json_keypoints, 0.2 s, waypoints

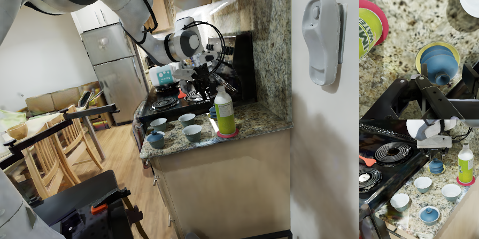R 688 307 112, 14 3 -99, -4 100 2, 51. Camera 229 -386 393, 36 85 -38, 85 -47 -23
{"arm": {"points": [671.7, 303.7, 230.9, 689.7, 271.6, 111.3, 687.1, 342.4, 112.9]}}

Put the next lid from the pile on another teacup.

{"arm": {"points": [716.1, 318.7, 199.8, 733.4, 283.3, 81.1, 733.8, 353.7, 81.1]}}
